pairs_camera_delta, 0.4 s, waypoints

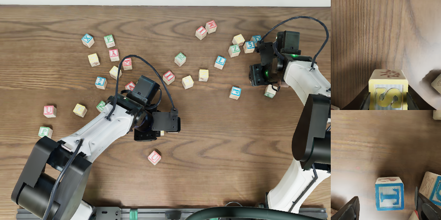R 311 -116 957, -7 -2 100, 99 -15 7, 53. L -25 59 880, 35 28 90, 0 96 -29, 30. Camera 911, 2 -33 -94

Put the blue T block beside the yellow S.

R: position x=+3 y=+3 z=+13 rotation rx=-0.6 ry=+0.0 rz=+0.0 grip=-1 | L: position x=-1 y=+5 z=+23 rotation rx=-1.5 ry=-1.3 rz=+1.0 grip=-6
